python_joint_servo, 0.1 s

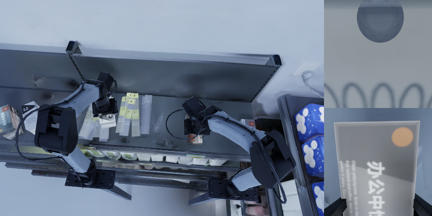R joints 39 90 56 -46 6 34, 242 -136 62, 20 3 -98, 7 -100 -1, 62. L joints -7 96 63 -55 -3 -23, 293 284 59, 4 5 -100, 29 -96 -3, 62. Camera -114 1 930, 47 2 -88, 7 -100 1
right.servo_j([0.678, 1.572, 0.973, -0.801, 0.100, 0.601])
right.gripper.move(0.062)
left.servo_j([-0.115, 1.682, 1.094, -0.952, -0.049, -0.406])
left.gripper.move(0.062)

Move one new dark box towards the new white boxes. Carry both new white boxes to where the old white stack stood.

right.servo_j([0.761, 1.667, 0.985, -0.711, 0.172, 0.744])
right.gripper.move(0.040)
left.servo_j([0.034, 1.668, 1.099, -0.944, -0.021, -0.268])
left.gripper.move(0.040)
